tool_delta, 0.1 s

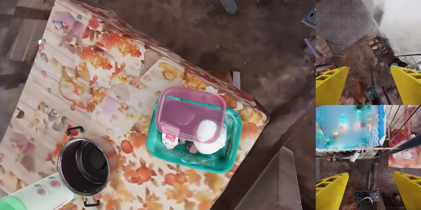R 366 585 347, 24 88 41, 85 1 -52, 94. L -381 603 622, -25 85 46, 89 1 46, 90. Camera 696, -37 92 -11, 93 38 0

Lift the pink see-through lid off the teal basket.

L487411501519503470499
